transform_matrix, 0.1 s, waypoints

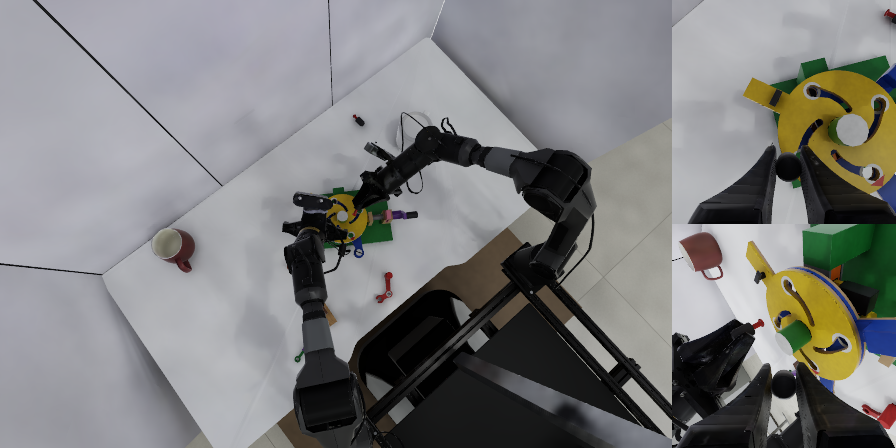R 381 -52 151, 9 82 -56, -42 -48 -77, 17. L 409 56 141, 32 -36 -88, -73 -69 1, 17. Camera 240 140 1022, 15 -12 -98, -63 -78 0
right matrix: 0.901 -0.425 0.086 0.381 -0.305 -0.481 0.822 -0.052 -0.307 -0.767 -0.563 0.151; gripper: 0.017
left matrix: 0.605 -0.728 0.323 0.409 -0.634 -0.685 -0.359 0.056 0.483 0.012 -0.876 0.141; gripper: 0.017

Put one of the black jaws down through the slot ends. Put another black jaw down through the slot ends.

right matrix: 0.907 -0.411 0.092 0.382 -0.288 -0.447 0.847 -0.050 -0.307 -0.795 -0.524 0.161; gripper: 0.002
left matrix: 0.577 -0.752 0.320 0.397 -0.654 -0.660 -0.371 0.048 0.489 0.005 -0.872 0.135; gripper: 0.002
